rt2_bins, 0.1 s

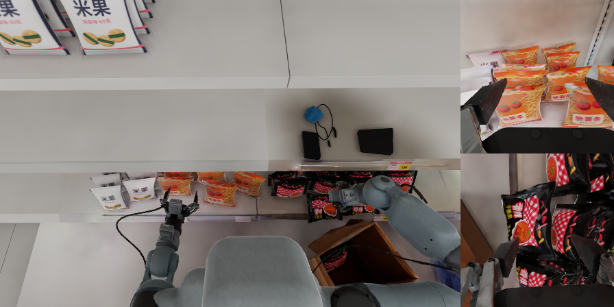R 400 -380 159, 26 15 -95, 96 6 27, 73. L 416 222 232, 95 -13 -30, -14 -99 -3, 101. Camera 22 37 1323, 45 0 -89, -1 -100 -1

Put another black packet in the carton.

0 130 129 124 128 129 129 68 128 128 128 128 128 128 0
